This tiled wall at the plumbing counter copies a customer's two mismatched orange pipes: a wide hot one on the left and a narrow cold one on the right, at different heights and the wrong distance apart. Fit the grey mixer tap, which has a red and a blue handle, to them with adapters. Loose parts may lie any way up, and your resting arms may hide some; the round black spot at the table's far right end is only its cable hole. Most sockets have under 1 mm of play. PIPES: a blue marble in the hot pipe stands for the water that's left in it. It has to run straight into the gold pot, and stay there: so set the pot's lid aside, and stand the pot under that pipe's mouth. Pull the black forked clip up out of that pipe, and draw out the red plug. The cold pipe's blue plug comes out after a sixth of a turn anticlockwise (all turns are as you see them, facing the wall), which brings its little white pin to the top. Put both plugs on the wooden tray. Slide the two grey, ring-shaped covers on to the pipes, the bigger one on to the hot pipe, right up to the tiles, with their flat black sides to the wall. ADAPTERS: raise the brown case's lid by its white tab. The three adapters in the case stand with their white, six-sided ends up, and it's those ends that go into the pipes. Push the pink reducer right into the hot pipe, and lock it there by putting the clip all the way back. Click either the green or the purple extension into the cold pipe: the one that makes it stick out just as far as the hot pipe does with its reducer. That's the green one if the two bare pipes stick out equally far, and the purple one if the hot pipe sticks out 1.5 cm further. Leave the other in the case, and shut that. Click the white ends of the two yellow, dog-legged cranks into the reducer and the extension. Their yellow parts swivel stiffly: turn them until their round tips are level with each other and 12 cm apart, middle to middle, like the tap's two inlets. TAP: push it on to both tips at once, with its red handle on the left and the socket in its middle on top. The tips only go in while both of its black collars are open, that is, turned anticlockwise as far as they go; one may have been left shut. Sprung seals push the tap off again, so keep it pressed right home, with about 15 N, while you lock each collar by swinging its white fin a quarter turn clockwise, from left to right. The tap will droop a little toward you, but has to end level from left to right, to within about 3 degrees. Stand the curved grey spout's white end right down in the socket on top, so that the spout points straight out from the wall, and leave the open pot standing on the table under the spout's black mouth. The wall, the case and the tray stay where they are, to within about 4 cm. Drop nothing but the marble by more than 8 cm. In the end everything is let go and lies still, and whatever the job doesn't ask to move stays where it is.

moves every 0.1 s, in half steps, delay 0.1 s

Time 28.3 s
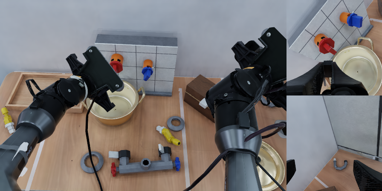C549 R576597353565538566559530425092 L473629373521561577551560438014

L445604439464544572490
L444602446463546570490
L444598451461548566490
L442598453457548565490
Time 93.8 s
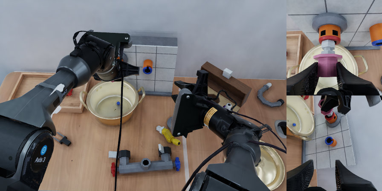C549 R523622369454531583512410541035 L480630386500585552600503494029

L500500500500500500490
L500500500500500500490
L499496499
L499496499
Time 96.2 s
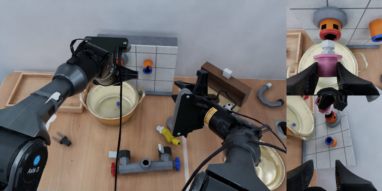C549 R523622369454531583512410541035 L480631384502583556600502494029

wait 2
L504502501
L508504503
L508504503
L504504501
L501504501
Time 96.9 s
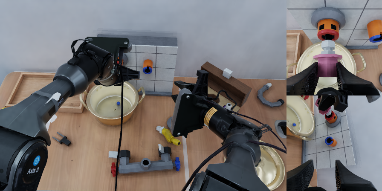C549 R523622369454531583512410541035 L481631384503583556600501494029

L501504501
L501504501
L500504503
L499504501
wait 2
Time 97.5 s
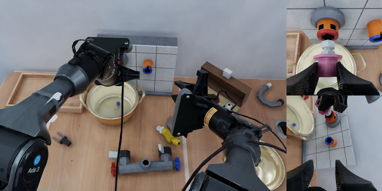C549 R523622369454531583512410541035 L481631384502583556600502494029

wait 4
L497502503499500501490
L494504506496500501490
L493502513
L496500516
L496500518
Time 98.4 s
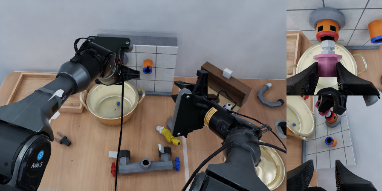C549 R523622369454531583512410541035 L481632386502583556600503493029

L497502520
L497502514
L498502513
L497502514
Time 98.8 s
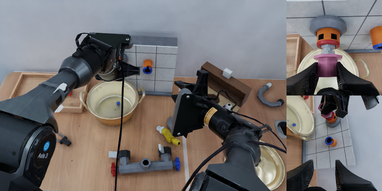C549 R523622369454531583512410541035 L481632389501583556600503493029

L497500517
L498500518
L498498518499498499490
L498496516501498499490
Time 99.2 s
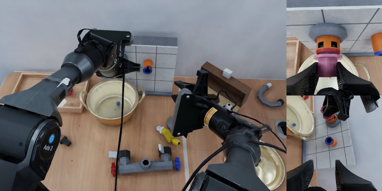C549 R523622369454531583512410541035 L481632393501583556600503493029

L498494513
L498488518506498497490
L500484523509500497490
L500484523509500497490
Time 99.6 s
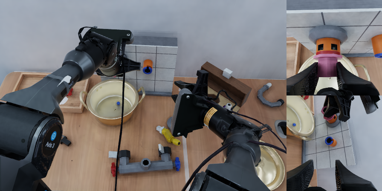C549 R523622369454531583512410541035 L481632393501584555600503493029

L500484523509500497490
L500484523509500497490
L500484523510500496490
L500484523510500496490
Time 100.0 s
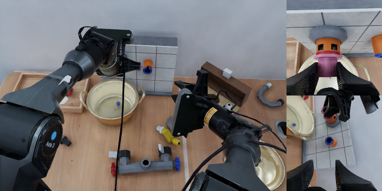C549 R523622369454531583512410541035 L481632393501584555600503493029

L500484523510498496490
L500484523510498496490
L500484523510500496490
L500484523510500496490
R529508538503512480505 L498490510504500499490
R559516577503526460505 L499496496500498500490
R584530603499538442509 L499496499500498500517
R595540608492544435507 L499496499500498500517
R584556591478540435510 L496496499500498500514
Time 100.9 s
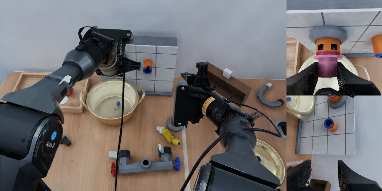C549 R532626382478541588493409541046 L481632393501584555600504493043

R571568573465536436507 L497498500
R546580541453526440510 L495474480500500500500
R528586517444520443508 L492450460500502503500
R504588487437510450510 L484466440496524521500
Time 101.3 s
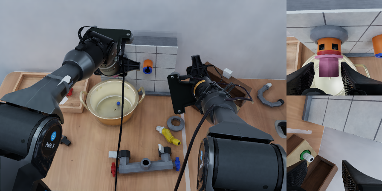C549 R539639392510563577472427563059 L480630391500584554600504494044

R488586467430502454507 L475490429494546537500
R465582445424494462508 L470520426490562549500
R453576432423490467506 L465538425487566555500
R443564416421484474510 L463542428487566555500
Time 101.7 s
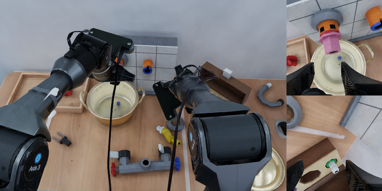C549 R533654385527584547458466584070 L476630380497586551591524465044

R437556407420480478508 L462542430488568554500
R458534435445484487500 L458542440485568554496
R481516466470492493500 L457542450483568554500
R496506490490498496500 L452542460480568551500
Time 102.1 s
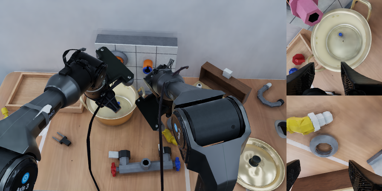C549 R524661374532593520449498586077 L470638370491588547560542432041

L449544460478568549500
L445544458475568549500
R503502503 L447542457474568548500
L448540458473568544495
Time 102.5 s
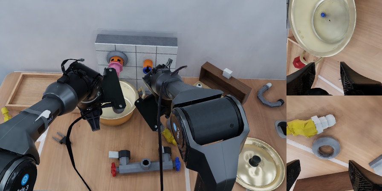C549 R524662374532593520450499586077 L462646363484590540517542411041

L447540457471570542495
L442548453467570541500
L438554451464570541500
L433560451463568539495
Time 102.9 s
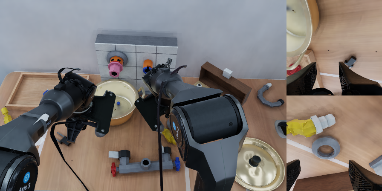C549 R524662374532593519450500586077 L453653356477592531473525407037

L430566451461568541495
L452548466473546527500
L475528480484524515500
L490512490493508504500
